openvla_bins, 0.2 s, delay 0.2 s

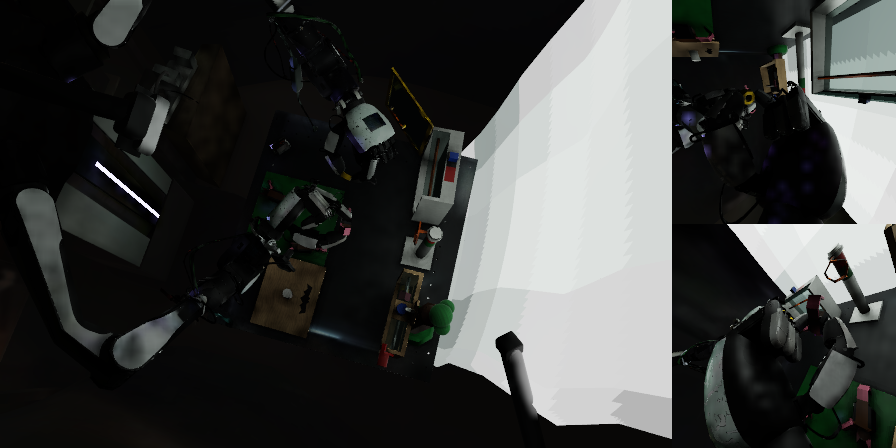R 14 2 1035, 92 16 35, -26 93 26, 23, tips 19 96 72, 20 48 77, 16 74 8, 35 72 0, 52 73 -14. L 24 -103 1088, -45 88 13, 86 47 -21, 19, tips 33 -91 67, 30 -44 68, 21 -72 11, 36 -69 -3, 50 -67 -14. Camera 1162, 0 -26 -97

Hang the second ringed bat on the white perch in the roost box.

131 125 124 149 131 144 0 128 128 128 128 128 128 128 128 128 128 128 128 128 128 128 137 127 113 107 113 125 31 128 128 128 128 128 128 128 128 128 128 128 128 128 128 128
